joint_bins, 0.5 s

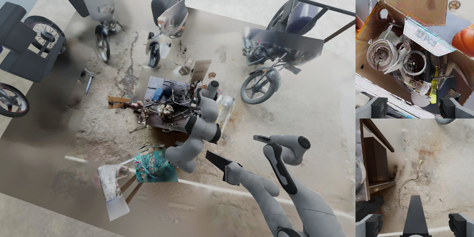R joints -1 -38 0 -159 0 120 44, 326 -303 303, -2 0 -100, 0 -100 0, 78. L joints -16 36 7 -102 -9 137 15, 650 190 113, -1 -4 -100, 45 -89 3, 59. Camera 165 371 1144, 16 5 -99, 29 -96 0

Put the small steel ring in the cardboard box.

128 128 128 128 128 128 128 255 127 113 132 104 126 136 122 189
